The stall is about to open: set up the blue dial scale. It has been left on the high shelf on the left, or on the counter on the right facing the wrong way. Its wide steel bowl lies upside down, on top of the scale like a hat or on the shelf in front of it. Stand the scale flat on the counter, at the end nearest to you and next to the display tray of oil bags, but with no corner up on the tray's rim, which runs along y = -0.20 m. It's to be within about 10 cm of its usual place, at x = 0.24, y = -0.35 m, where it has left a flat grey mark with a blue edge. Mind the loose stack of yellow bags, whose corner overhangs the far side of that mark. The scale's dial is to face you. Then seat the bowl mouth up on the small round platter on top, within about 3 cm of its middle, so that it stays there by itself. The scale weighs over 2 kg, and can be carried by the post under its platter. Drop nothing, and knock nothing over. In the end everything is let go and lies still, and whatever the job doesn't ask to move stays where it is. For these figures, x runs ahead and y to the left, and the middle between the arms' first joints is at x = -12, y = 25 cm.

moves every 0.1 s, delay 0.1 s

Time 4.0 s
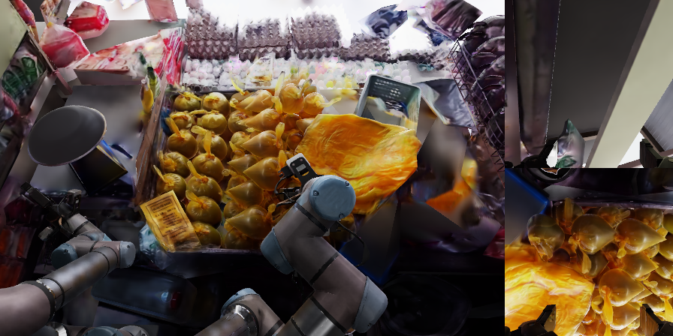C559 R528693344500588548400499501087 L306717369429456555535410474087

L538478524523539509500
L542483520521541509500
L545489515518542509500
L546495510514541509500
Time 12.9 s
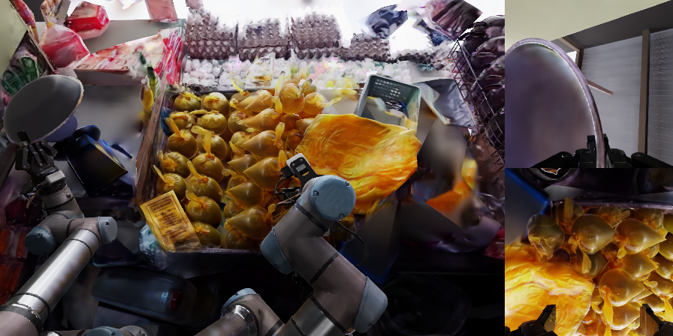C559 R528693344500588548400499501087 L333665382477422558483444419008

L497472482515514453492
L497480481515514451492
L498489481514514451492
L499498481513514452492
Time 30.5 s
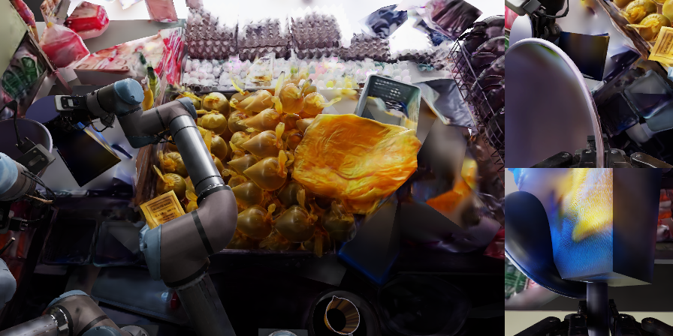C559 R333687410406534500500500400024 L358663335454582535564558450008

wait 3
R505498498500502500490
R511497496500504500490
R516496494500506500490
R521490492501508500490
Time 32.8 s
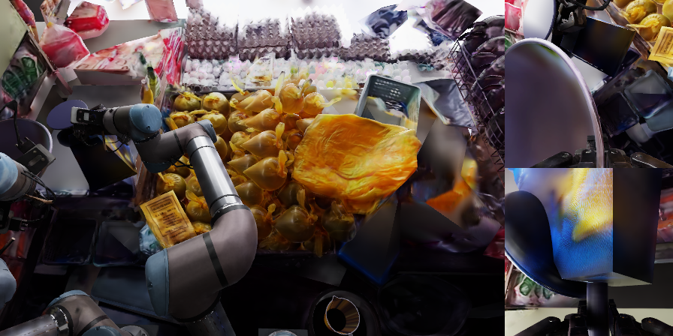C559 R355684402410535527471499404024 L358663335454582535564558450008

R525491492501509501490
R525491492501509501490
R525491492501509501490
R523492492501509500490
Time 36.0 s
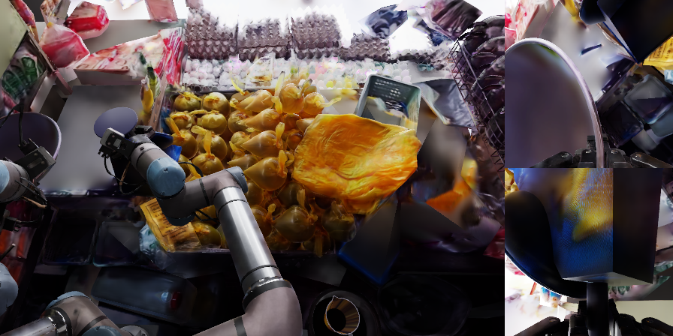C559 R398677388438535571425500434024 L359663338460582541556558441008

R526495491500509500490 L501502506500509500492
R526495491500509500490 L501502506500509500492
R526495491501509500490 L502502506500508500492
R525495492501509500490 L502501505500508500492
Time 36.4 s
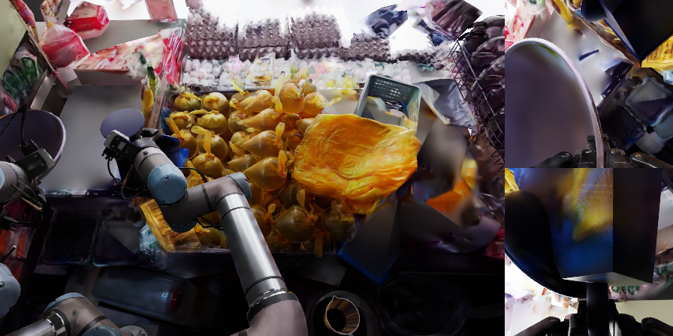C559 R404676386443535575420500440024 L359664340463582544552558437008

R525495491501509500490 L501501506500508499492
R525494491501509500490 L501501506500508499492
R525494491501509500490 L501501506500508499492
R525494491501509500490 L501502506500508500492
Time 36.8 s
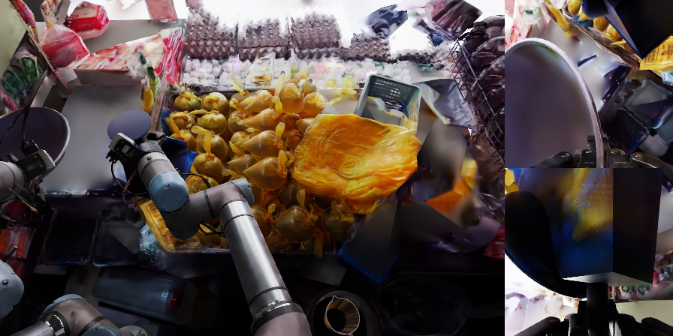C559 R410676384449535579416500446024 L359664342467582547547557433008

R526494491501509500490 L501502507500509500492
R526494491500509500490 L501502507500509500492
R526495491500509500490 L500502507500509500492
R525495491500509500490 L500501506500508500492
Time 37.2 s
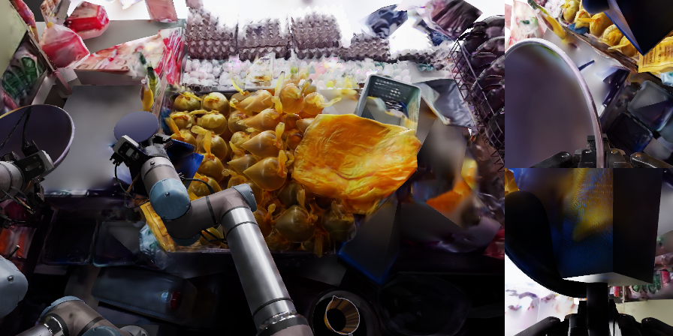C559 R415675382454535582413500451024 L360665343470582549543557430008

R525496491500509500490 L500501507500508499492
R525496491501509500490 L500501507500508499492
R525496491501509500490 L501502508500508499492
R526496491501509500490 L501502508500508500492
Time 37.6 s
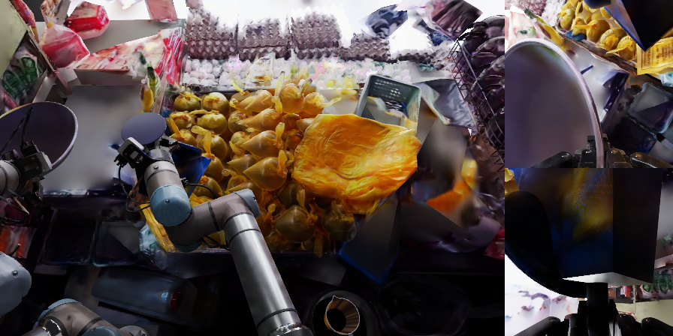C559 R422674380461535585409500458024 L360665345474582551537557427008

R526495490500509501490 L501502508500508500492
R526495490500509501490 L501502508500509500492
R526496490500509500490 L501502508500509500492
R525496491500509500490 L500502508500508500492
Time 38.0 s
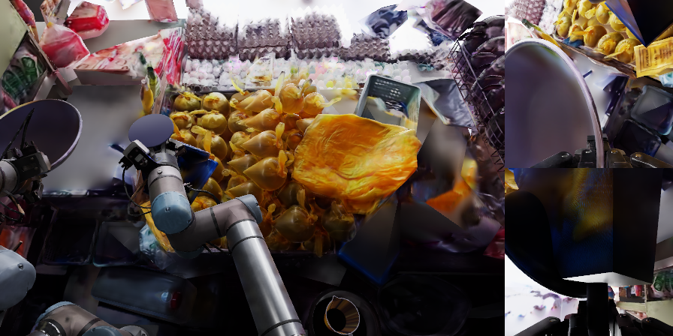C559 R426674378466535587407500464024 L360665347477582553533557425008

R525496491500509500490 L500502508500508500492
R525496491501509500490 L500502508500508500492
R525496491501509500490 L501502508500508500492
R525496490501509500490 L501502509500509499492
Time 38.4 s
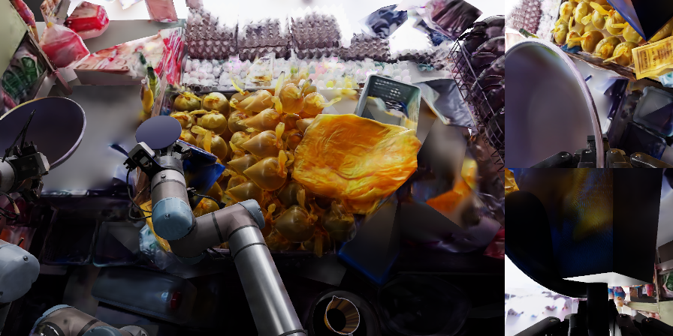C559 R433673376473535590404500471024 L360666349481582554527557423008

R526496490500509500490 L501502509500509499492
R526497490500509500490 L501502509500509499492
R526497490500509500490 L501502509500509500492
R525497491500508500490 L501502508500508500492
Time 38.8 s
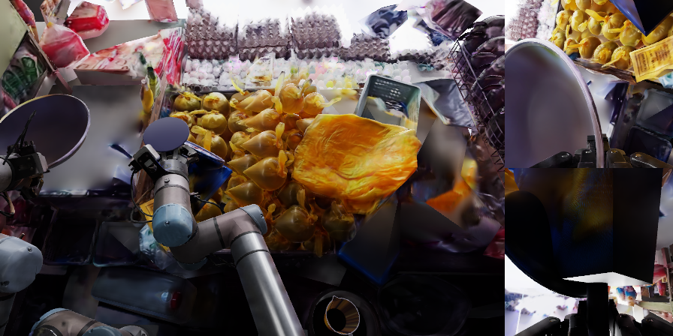C559 R438673374478535591403500477024 L360666350485582555522557421008

R525497491500508500490 L502502508500508500492
R525496490500508500490 L502502507500508500492
R526496490500509500490 L502502507500508500492
R526496490501509500490 L503502507500508500492
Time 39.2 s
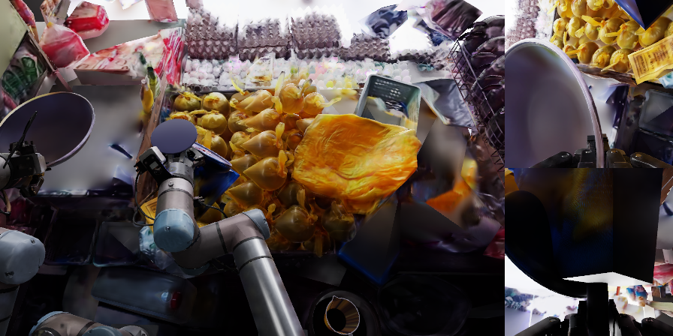C559 R443673372484535592401500483024 L360666352489582556516557420008

R526496490501509500490 L503502507500508500492
R526497490501509500490 L503502507500509499492
R526497490500509500490 L503502507500509499492
R525497490500509500490 L503502507500508499492
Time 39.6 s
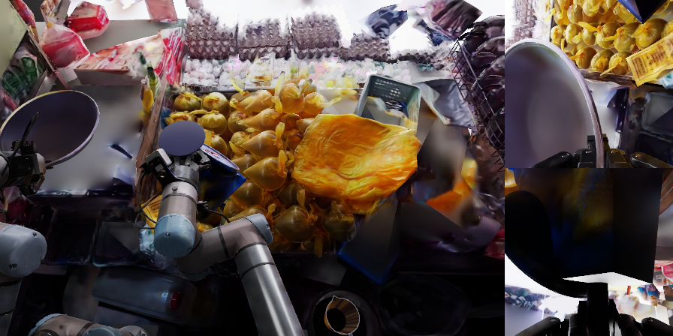C559 R449672370491534593401500490024 L361667354493582557511557419008

R526497490500509500490 L503502506500508500492
R526497490500509500490 L504503506500508500492
R526497490500509500490 L505503506500508500492
R526497490500509500490 L505503506500509500492
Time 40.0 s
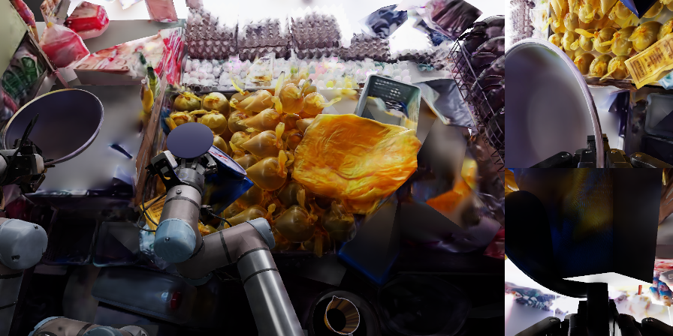C559 R454672367497535594400500497024 L362667356497582557505557418008

R526496490500509500490 L505503506500509500492
R526496490501509500490 L505502506500509500492
R526496490501509500490 L505502505500509500492
R525497490501509500490 L505502505500508499492
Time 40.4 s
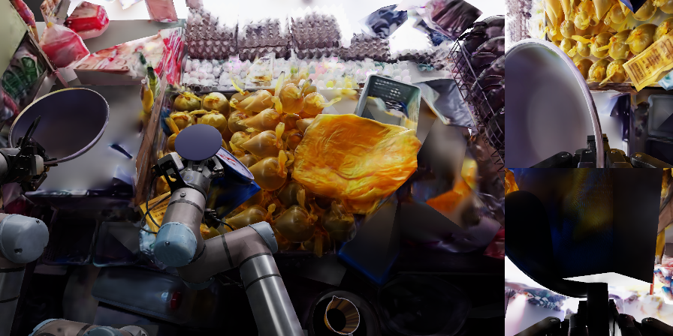C559 R460671365503535594400500504024 L363668357501582557499557418008

R526497490500509500490 L506502505500508499492
R526497490500509500490 L506502505500508499492
R526497490500509500490 L507502504500508500492
R526497490500509500490 L507501504500508500492
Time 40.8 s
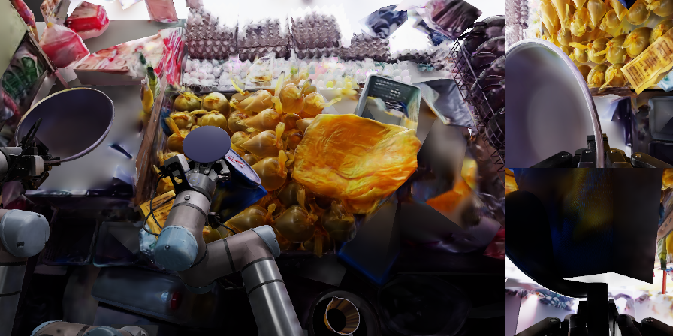C559 R466671363510534593401500510024 L364669358506582557493557418008

R526497490500509500490 L508501504500509500492
R526497490500509500490 L508501504500509500492
R526497490500509500490 L508501504500509500492
R525497490500509500490 L507501504500508499492
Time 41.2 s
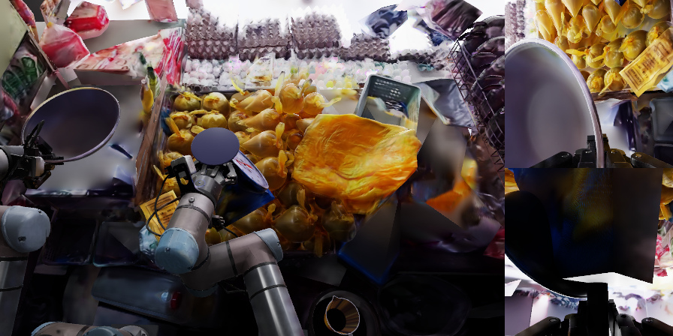C559 R471670361516535592401500517024 L366669359510582556487557419008

R525497490500509500490 L508501504500508499492
R525497490500509500490 L508501503500508499492
R526497490500509500490 L509502503500508500492
R526497489500509500490 L510502503500508500492
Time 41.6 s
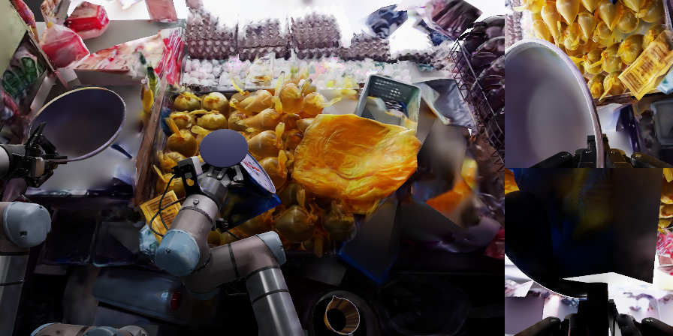C559 R477670359522535591403500524024 L368670360514582555482557420008

R527498489501509500490 L510502503501509500492
R526498489501509500490 L510502503501509500492
R526498489501509500490 L510501503501509500492
R525498490500509499490 L510502502500508500492
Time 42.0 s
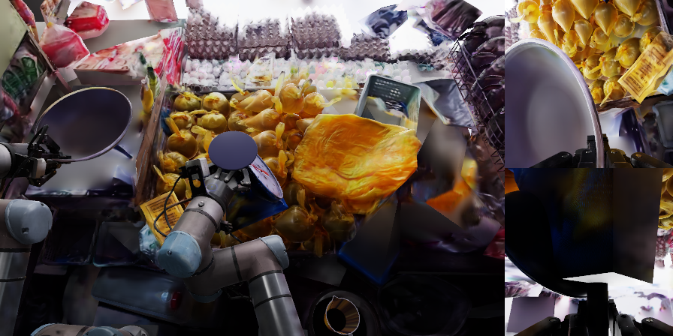C559 R483669357529534589405500531024 L370670361518582554475557422008

R526497490500509499490 L511503502500508500492
R526497490500509499490 L511503502500508499492
R526497490500509500490 L512502501500508499492
R526498490500509500490 L512502501500509499492
